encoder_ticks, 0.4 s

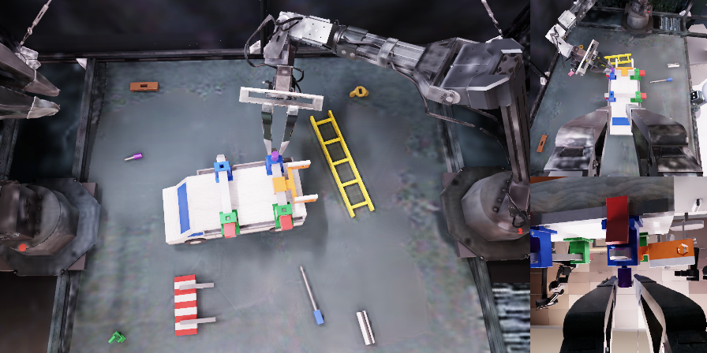R joints -35 38 -23 53 103 63, 97 -6 168, -86 12 -50, -14 -99 0, 12. L joints 5 -41 -1 2 83 -2, 30 244 473, 9 -75 -66, -99 -13 1, 15. Camera -188 29 822, 34 -2 -94, -3 -100 1
1654,2475,1791,2652,3222,2766,12,2110,1577,2032,2065,2997,2020,15

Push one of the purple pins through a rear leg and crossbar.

1654,2478,1791,2651,3221,2765,0,2110,1577,2032,2065,2997,2020,15
